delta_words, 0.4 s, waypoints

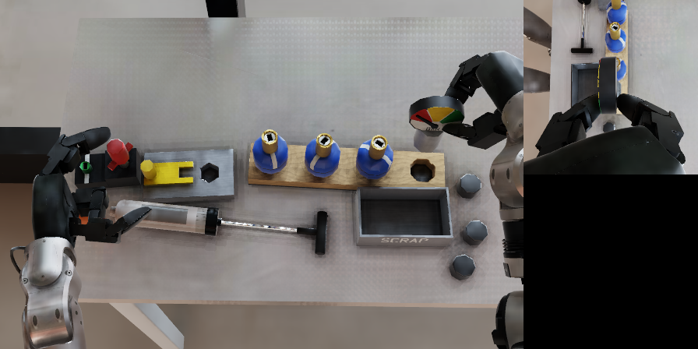R 201 694 359, -53 85 -4, 5 8 100, 14, tips -11 72 127, -11 95 124, -47 42 59. L -187 709 308, 87 2 49, -49 0 87, 96, tips 17 29 123, 16 142 132, 45 42 56. Camera 865, -3 92 39, 100 3 0

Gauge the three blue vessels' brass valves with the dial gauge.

R right 15 down 46 away 1 tipaway 1 cw 1 close 14t500501500i500500500 L right 0
